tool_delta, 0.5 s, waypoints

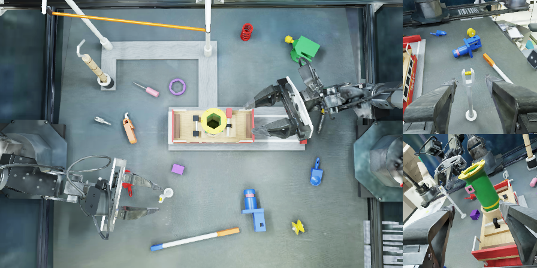R 99 708 94, -97 -4 -23, -22 48 85, 57. L -113 721 -84, 95 27 -17, -18 1 -98, 35. Camera 857, -2 100 8, 100 2 0

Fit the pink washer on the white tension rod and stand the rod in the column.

R500500500500500500501 L501497504501501499499
